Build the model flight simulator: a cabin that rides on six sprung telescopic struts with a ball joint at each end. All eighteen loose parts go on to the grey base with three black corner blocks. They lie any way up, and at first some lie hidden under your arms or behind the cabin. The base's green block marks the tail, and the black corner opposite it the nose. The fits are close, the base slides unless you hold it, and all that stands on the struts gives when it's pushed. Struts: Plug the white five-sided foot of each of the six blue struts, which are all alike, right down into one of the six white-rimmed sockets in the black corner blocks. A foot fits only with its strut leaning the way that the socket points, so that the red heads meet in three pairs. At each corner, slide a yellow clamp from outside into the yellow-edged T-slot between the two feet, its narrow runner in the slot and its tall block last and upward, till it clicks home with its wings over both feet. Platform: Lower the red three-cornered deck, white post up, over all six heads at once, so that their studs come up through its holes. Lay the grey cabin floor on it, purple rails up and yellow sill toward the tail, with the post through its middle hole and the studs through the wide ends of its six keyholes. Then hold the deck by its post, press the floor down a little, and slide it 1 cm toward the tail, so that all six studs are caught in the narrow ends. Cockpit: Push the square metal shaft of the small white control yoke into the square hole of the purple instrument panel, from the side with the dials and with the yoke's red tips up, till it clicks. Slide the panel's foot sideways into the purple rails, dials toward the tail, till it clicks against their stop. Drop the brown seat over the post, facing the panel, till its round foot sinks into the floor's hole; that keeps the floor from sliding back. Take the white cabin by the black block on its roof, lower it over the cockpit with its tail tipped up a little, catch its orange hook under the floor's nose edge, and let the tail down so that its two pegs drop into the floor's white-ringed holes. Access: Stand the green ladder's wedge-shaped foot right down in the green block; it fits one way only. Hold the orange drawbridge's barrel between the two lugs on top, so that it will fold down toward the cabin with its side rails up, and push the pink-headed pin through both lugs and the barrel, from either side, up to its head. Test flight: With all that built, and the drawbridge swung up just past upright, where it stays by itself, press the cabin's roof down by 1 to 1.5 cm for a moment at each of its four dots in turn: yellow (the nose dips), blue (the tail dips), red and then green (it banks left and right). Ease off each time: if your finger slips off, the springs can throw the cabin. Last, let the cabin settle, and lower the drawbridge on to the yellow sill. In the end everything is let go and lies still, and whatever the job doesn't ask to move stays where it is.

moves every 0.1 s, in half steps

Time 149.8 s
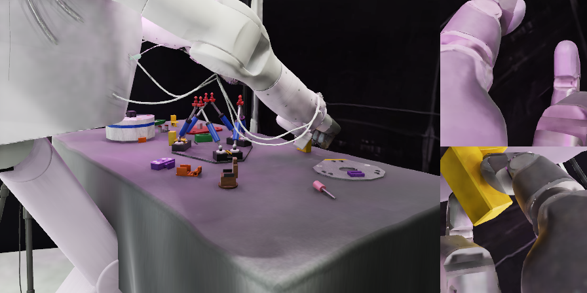C512 R568554528488580558403503477017e506484434 L538501572600491498507592461031e412459569

L492510498511504502500e495502501
L487516495512508503500e491502504
L482522494516510505500e488502505
L479524492520512505500e487504506
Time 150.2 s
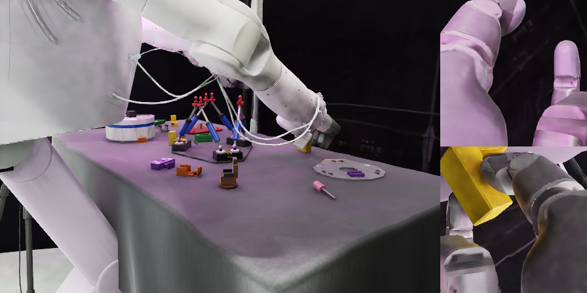C512 R568554528488580558403503477017e506484434 L535504571599494490503596471031e410460570

L476530490524516507500e485504505
L471534490525516508500e483506506
L467536490527518509500e480506507
L464540490530520508500e480504507
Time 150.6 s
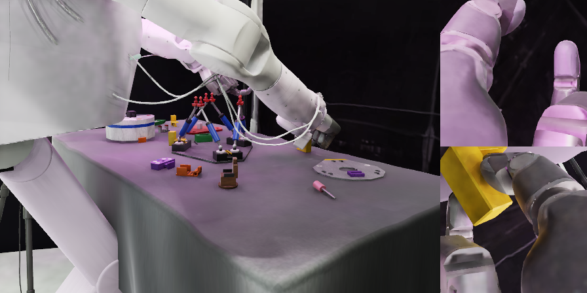C512 R568554528488580558403503477017e506484434 L530510569598502478496599488031e407461571

L461542491532520509500e477504507
L458544489533522510500e475506506
L455544490533522510500e475506506
L453544489533522510500e474504505
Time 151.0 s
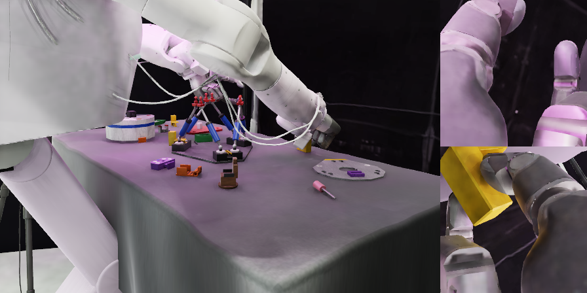C512 R568554528488580558403503477017e506484434 L520521566591518463489598519031e401462572

L451544489535524511500e474504505
L450544491535524511500e474504505
L450542491534524509500e472504504
L450538491534524509500e472504504
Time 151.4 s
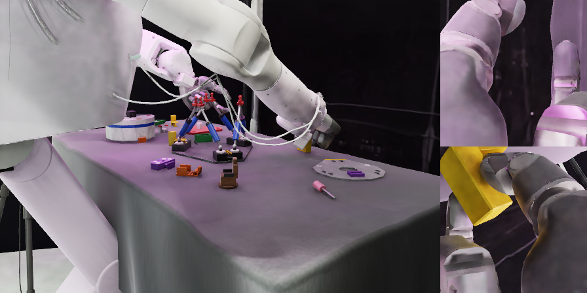C512 R568554528488580558403503477017e506484434 L509530563581536454488587547031e395463573

L451536492532522509500e473504503
L453532493531522507500e475504504
L455528494531522507500e475502504
L457526493529520506500e476502502
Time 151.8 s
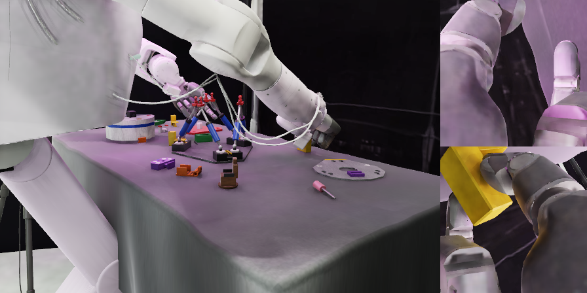C512 R568554528488580558403503477017e506484434 L499536561571551451494573568031e389463574

L461522495527518505500e478502501
L464520495525516505500e478500501
L468516495523516504500e481500500
L470512496521514503500e481500500
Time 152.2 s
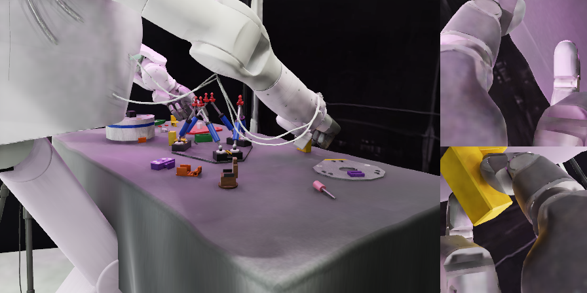C512 R568554528488580558403503477016e506484434 L491540560563562454502559581031e385463574

L474510496518512501500e484500500
L479508497515510502500e487500499
L483506497512508503500e491500499
L489504498509506501500e493500500
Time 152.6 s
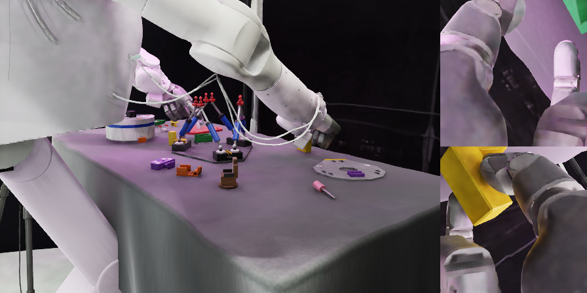C512 R568554528488580558403503477016e506484434 L488541559559567456507550586031e382463574

L494502499e496502500
L497502501e498502499
hold
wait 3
R491500507504502500490e498506496
